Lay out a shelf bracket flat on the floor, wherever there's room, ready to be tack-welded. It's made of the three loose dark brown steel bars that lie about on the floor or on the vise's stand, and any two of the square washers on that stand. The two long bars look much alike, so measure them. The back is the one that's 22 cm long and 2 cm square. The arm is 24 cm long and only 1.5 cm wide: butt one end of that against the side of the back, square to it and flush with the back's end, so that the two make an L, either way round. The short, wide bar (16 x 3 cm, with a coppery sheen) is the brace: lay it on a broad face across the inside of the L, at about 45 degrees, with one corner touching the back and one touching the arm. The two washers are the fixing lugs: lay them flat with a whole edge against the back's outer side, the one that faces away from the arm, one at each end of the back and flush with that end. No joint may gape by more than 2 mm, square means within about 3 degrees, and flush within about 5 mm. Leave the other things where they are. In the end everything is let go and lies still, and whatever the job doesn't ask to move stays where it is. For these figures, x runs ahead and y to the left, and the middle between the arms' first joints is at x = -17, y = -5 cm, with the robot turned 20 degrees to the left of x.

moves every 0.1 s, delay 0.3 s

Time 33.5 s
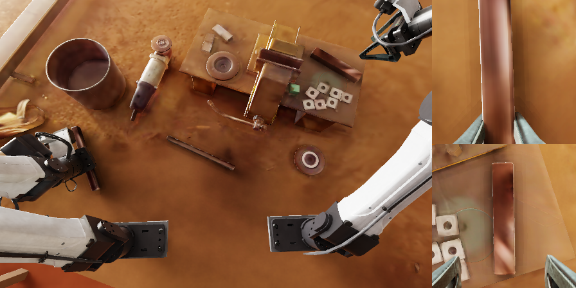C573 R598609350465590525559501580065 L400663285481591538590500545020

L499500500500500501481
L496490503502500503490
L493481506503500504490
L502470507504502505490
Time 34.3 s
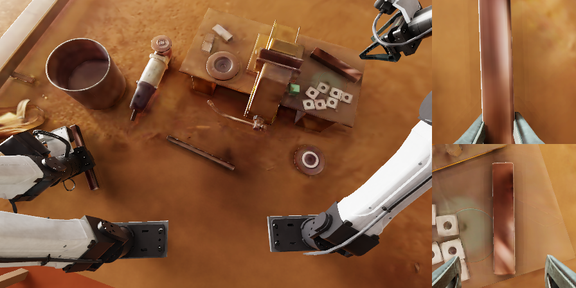C573 R598609350465590525559501580065 L400659286480590539590501544020

L546457506506504502490
L542464504505502502490
L536471502503500501490
L533477499502499500490
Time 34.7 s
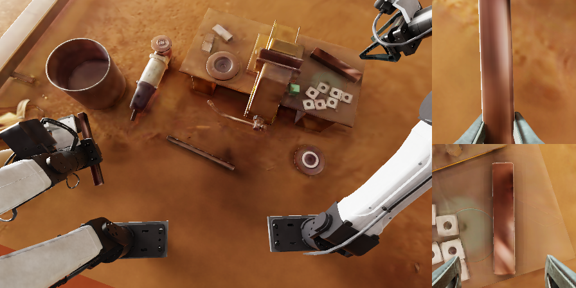C573 R598609350465590525559501580065 L414645289483588544594501534020

L521482499
L520480501503498501490
L525480498501499501490
L528479499501500500490
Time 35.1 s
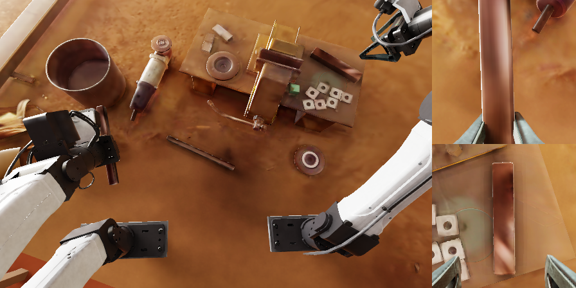C573 R598609350465590525559501580065 L430638290487588546596500527020

L529476503503500501490
L530476504503500501490
L525480503504499501490
L525483502504499501490
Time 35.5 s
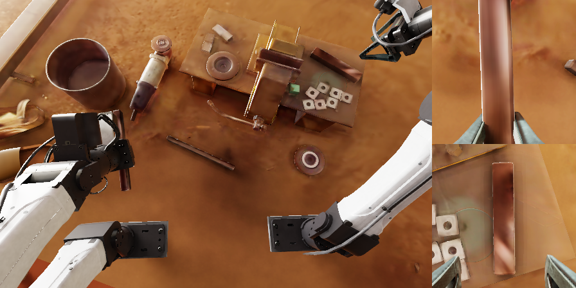C573 R598609350465590525559501580065 L441636286491591541598500522020

L529485500504500502490
L525486501504500501490
L525489500504500501490
L527492497503501502490
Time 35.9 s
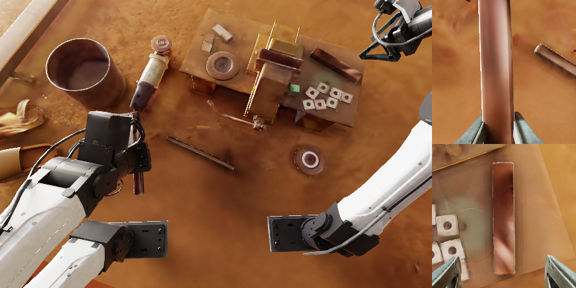C573 R598609350465590525559501580065 L453634283494592538599501515020

L525493497503501502490
L526494497504501501490
L529495496504502502490
L529495496504503501490
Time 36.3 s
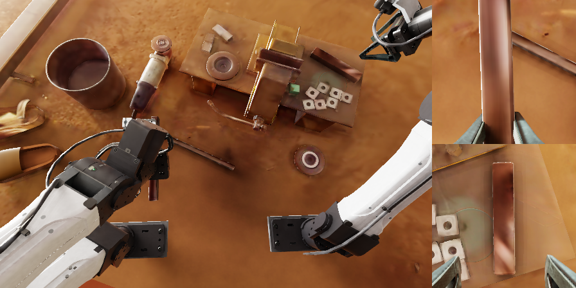C573 R598609350465590525559501580065 L464634280496593537600501507020

L531495495505504500490
L533495494506504500490
L536495494506505499490
L536495493506505498490
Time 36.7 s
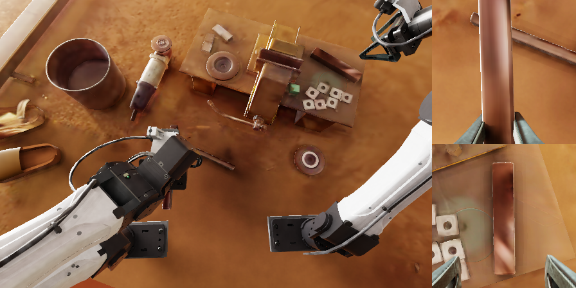C573 R598609350465590525559501580065 L474636275498593535600503497020

L537495492506506498490
L538495490506506498490
L539495489506506497490
L539495487506506496490
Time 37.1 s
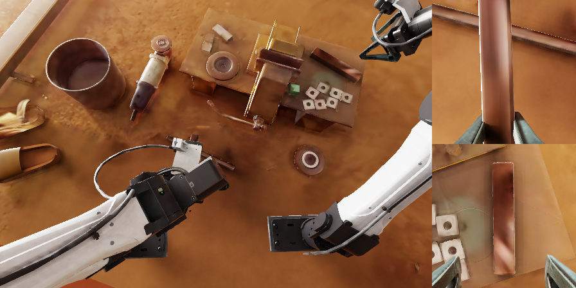C573 R598609350465590525559501580065 L486638269501593536599504486020

L538495486506507496490
L527493494505504497490
L526493494505503497490
L527493492505504497490
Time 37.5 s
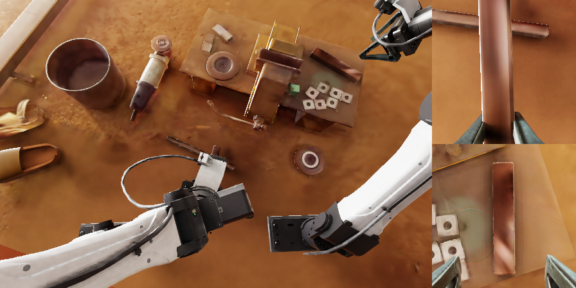C573 R598609350465590525559501580065 L498640262507593536596503474020

L529494489505505497490
L525493492505504496490
L519492498505502497490
L516492500505501497490
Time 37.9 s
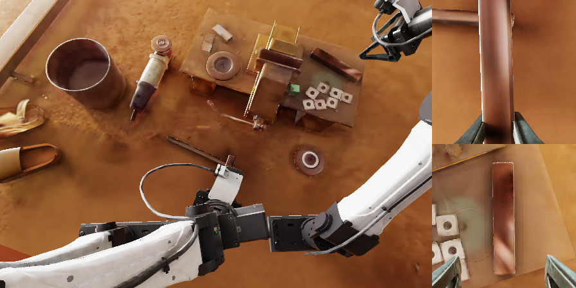C573 R598609350465590525559501580065 L506641256510593535594502466020

L516492501505501497490
L515492501505501497490
L515491502504501497490
L514491502504501497490
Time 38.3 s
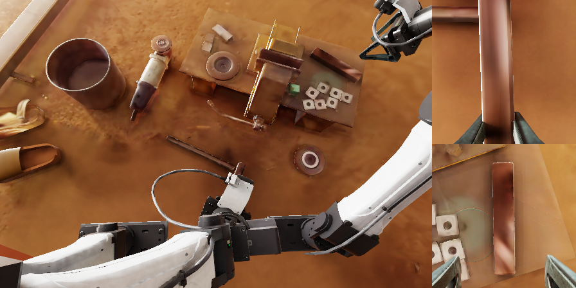C573 R598609350465590525559501580065 L511642252513593535593501462020

L514491502504501497490
L514492501504501497490
L513492502504501497490
L511491503504500497490
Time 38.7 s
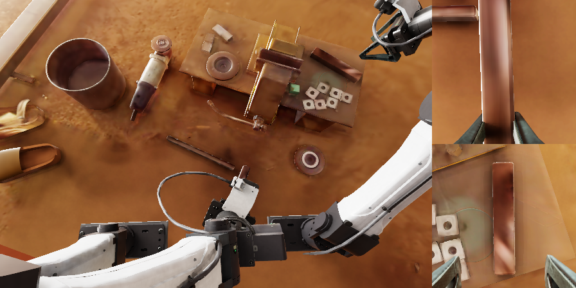C573 R598609350465590525559501580065 L513642251514593534592501460020

L509491505504499498490
L508491506504499498490
L507491506505499498490
L506491506505499498490
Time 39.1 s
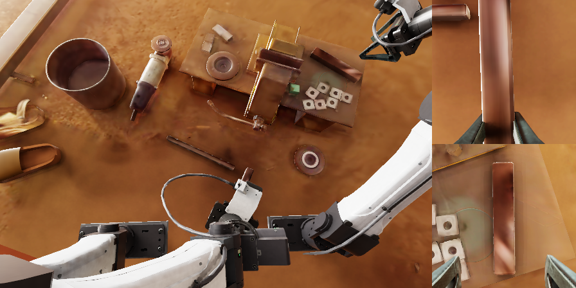C573 R598609350465590525559501580065 L515643249515593534591500459020

L506491506504499498490
L504493506504499498490
L501495504
L500497503
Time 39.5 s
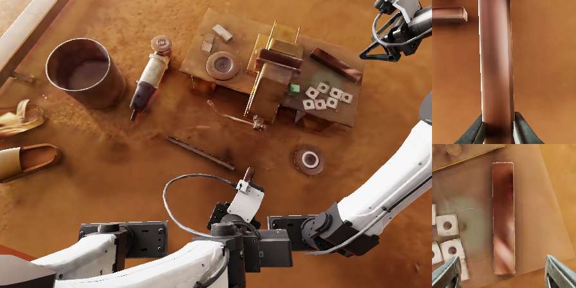C573 R598609350465590525559501580065 L516642249516592535591500459020

L500497501
L500498500
hold
L501498500
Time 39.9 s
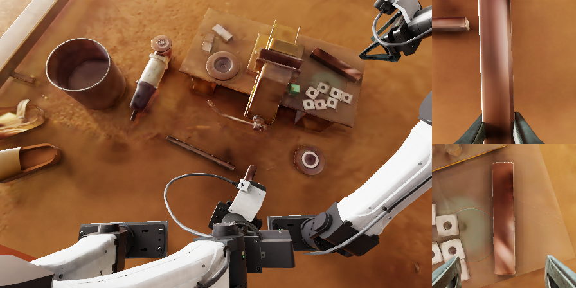C573 R598609350465590525559501580065 L517641251516591538592501460020

L501498499
L501498499
hold
hold
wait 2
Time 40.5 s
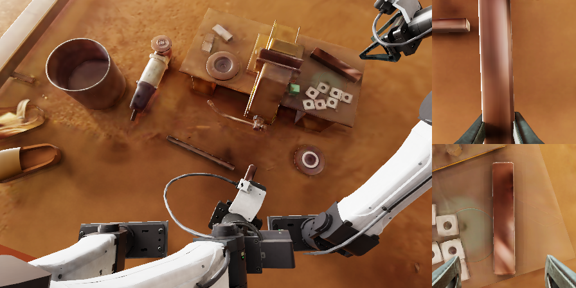C573 R598609350465590525559501580065 L517640251516591538592500460020

hold
L492511501499500503490
L485522502499500506490
L482537504499500506490
L478548505498500507490
L475544504498500509490
L478538504498501508490
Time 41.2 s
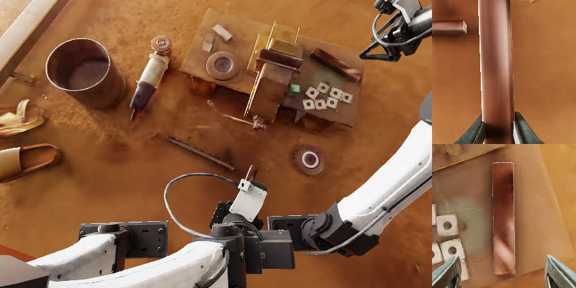C573 R598609350465590525559501580065 L518641251519590538592498460020

L484534504498501505490
L484531504498501506490
L480530503498501507490
L482527502499502506490
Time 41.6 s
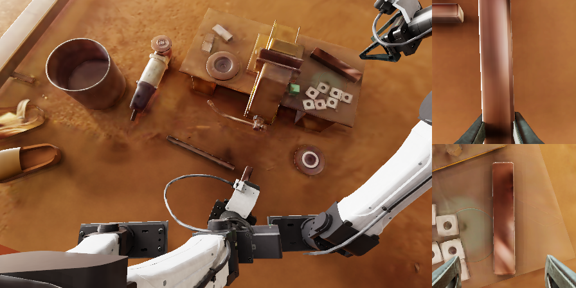C573 R598609350465590525559501580065 L517651252519590538592498460020

L483525501499502506490
L481522501499502507490
L480520502498501507490
L479520502498501507490
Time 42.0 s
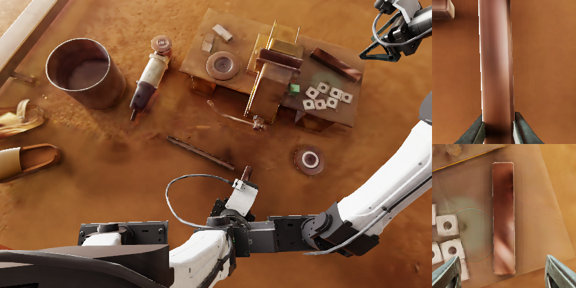C573 R598609350465590525559501580065 L517657252520590538592497460020

L479521502498501507490
L479520503499501506490
L480519503499501505490
L480517503499501505490
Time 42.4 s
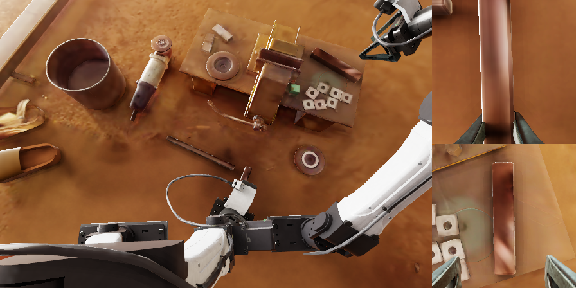C573 R598609350465590525559501580065 L517659253520590538592497460020

L480515502499501506490
L481514501498501507490
L482513501498501506490
L482513501498501506490
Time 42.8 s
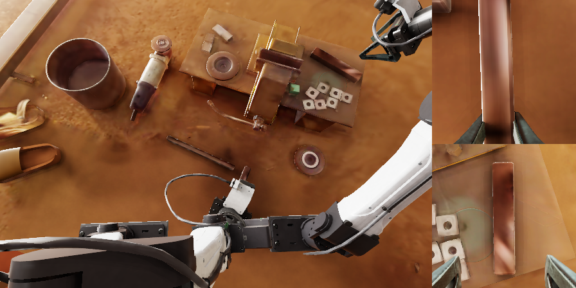C573 R598609350465590525559501580065 L516661253521590538591495460020

L482513501499501506490
L485511500499501506490
L492506500499501503490
L497502500
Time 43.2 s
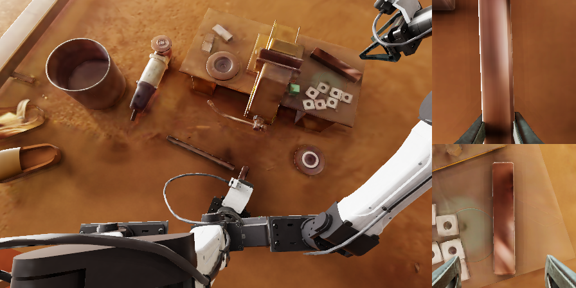C573 R598609350465590525559501580065 L515662254520590538591497460020

L498501500
hold
hold
hold
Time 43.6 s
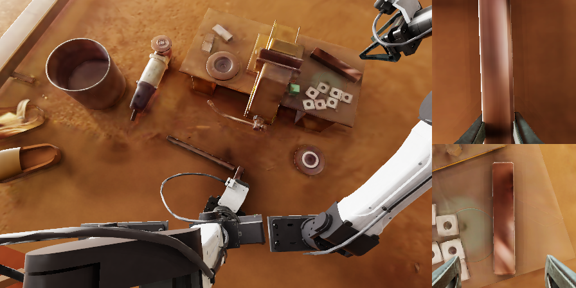C573 R598609350465590525559501580065 L512664253517592537591500459020

L497501501
L494502501500499501490
L493503502
L495502502
L495501502
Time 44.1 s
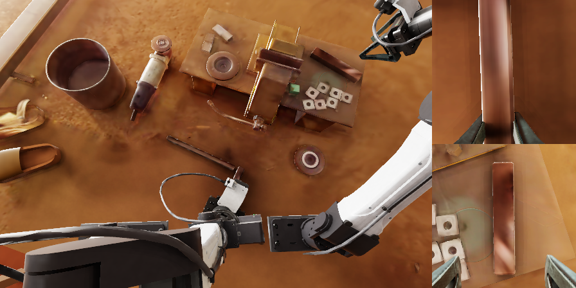C573 R598609350465590525559501580065 L511664254517592537591499459020

L496501502
L497500502
L498499501
L498499501500501499490
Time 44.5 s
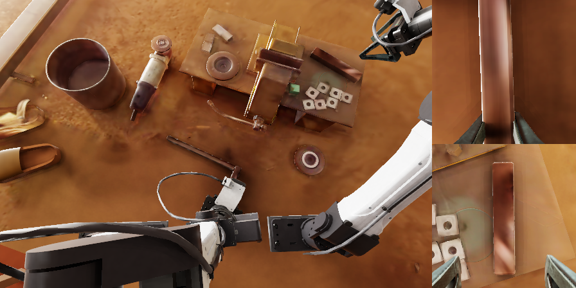C573 R598609350465590525559501580065 L510665254516592537591500460020

hold
hold
hold
hold
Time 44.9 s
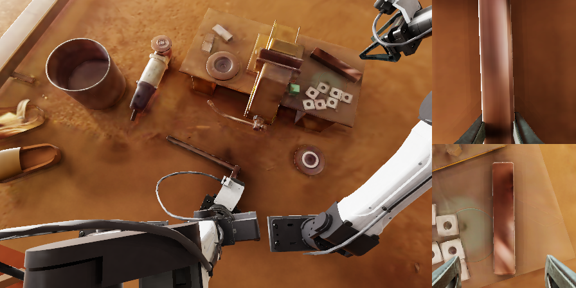C573 R598609350465590525559501580065 L509665255517591537591500459020

L500499500500499500523
L500499500500499500523
L500499500500499500518
hold
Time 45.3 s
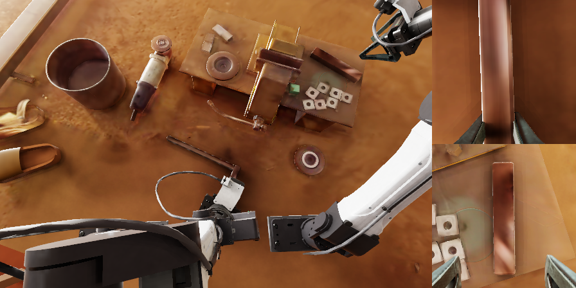C573 R598609350465590525559501580065 L509665255517591537591500458021

hold
hold
L505492500500500497500
L509485501500500496500
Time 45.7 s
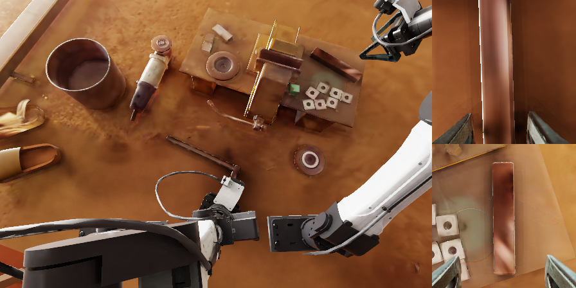C573 R598609350465590525559501580065 L509665255517591537591500458041

L509477503500499495500
L507474505500498496500
L502467516501494495500
L499462527501491494500
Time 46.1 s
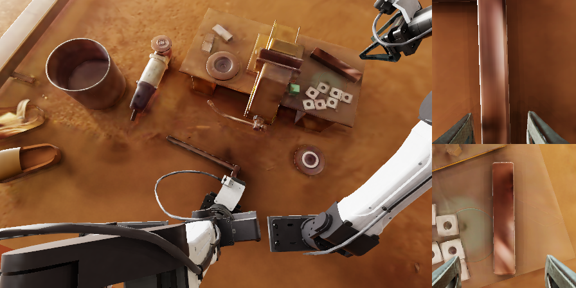C573 R598609350465590525559501580065 L510662255519591537591498459041

L496456537501488494500
L494453541502489495500
L494451541502489496500
L492450541502490496500
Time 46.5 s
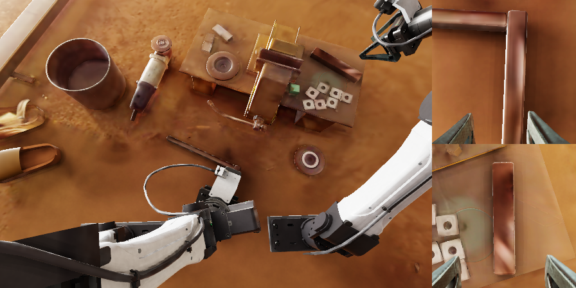C573 R598609350465590525559501580065 L507653259517591539594497466041

L490449540501490497506
L488448539501489497506
L488447538501489497506
L486446537502489497500
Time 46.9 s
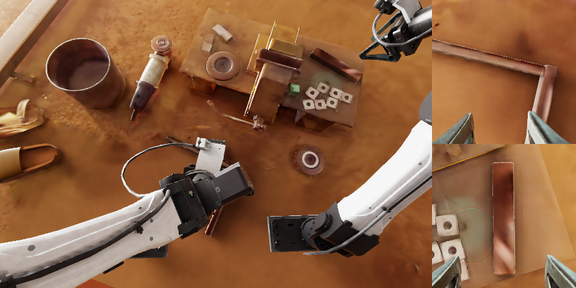C573 R598609350465590525559501580065 L499638273510590542599497484041

L484446536502489498500
L482446536502488498500
L480446536502488498500
L478445535502489498500
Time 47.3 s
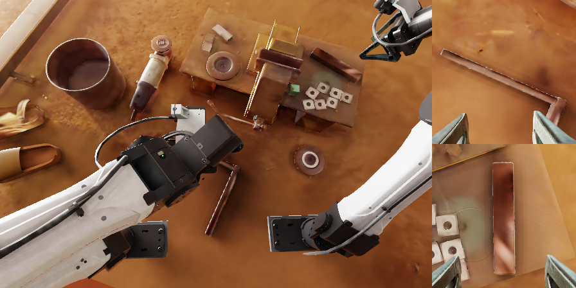C573 R598609350465590525559501580065 L488621285500590543600498505049

L477449533502490498500
L478453531501492499500
L480465522498496501500
L483474515495499502500
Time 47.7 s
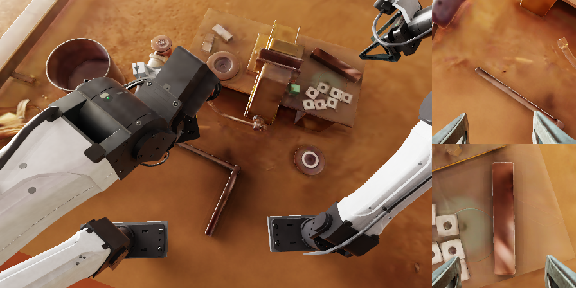C573 R598609350465590525559501580065 L479606294493590542598498521049

L493485509496502502500
L502493509498503500500
L506497507499504499500
L506498506499503499500
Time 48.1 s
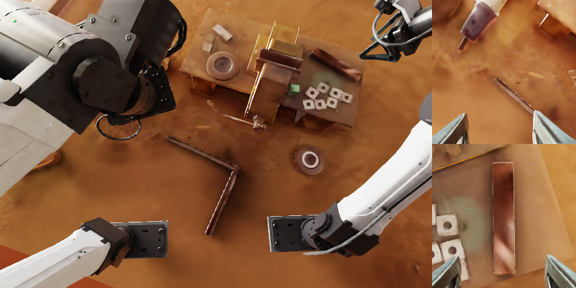C573 R598609350465590525559501580065 L468592300486591539594500533049

L506498506499503499500
L506498506499503500500
L505499505
L503499503
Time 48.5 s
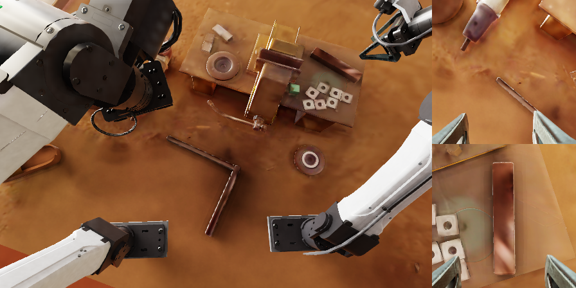C573 R598609350465590525559501580065 L468591301486591539595501532049

L502499501
hold
hold
hold
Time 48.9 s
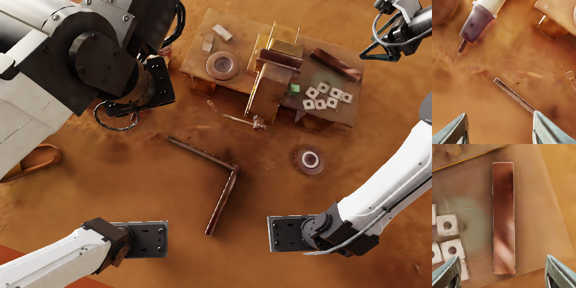C573 R598609350465590525559501580065 L469591302487592538595501530049

R490509503499498501500
R479518506497497501500
R477531508497498501500
R475541509496499501500
R480543506495502502500
R488531502495503502500
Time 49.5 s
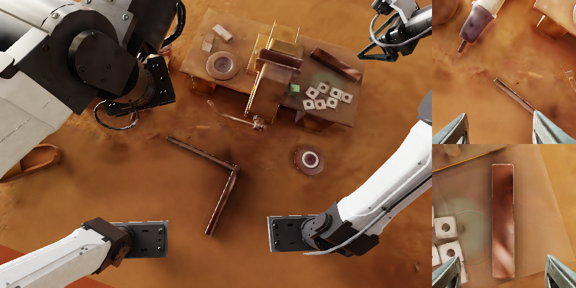C573 R596611351465590525558500581065 L469590302487592538595501530049

R493529499496503501500
R496527500498502500500
R496527499497502500500
R495523499497502501500
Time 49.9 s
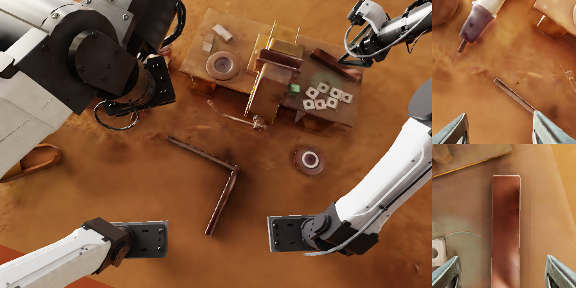C573 R591621354464590524557501582065 L469590302487592538595501530049

R495520498497502501500
R494519498497501501500
R494518498
R494519499498501500500
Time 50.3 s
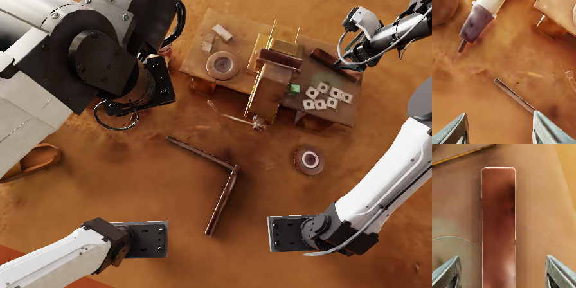C573 R592627355465590526559499581065 L469590302487592538595501530049

R494519498
R494519497
R495516498
R494514497
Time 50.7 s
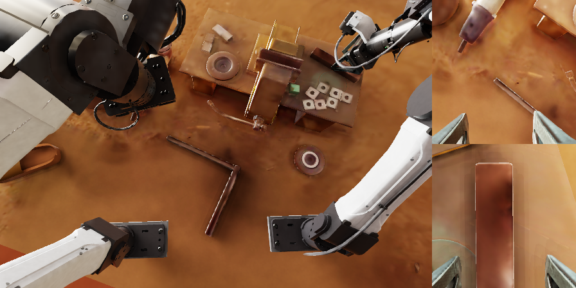C573 R592629356466590527559498581065 L469590302487592538595501530049

R494511497
R494509497
R494509497
R494509497
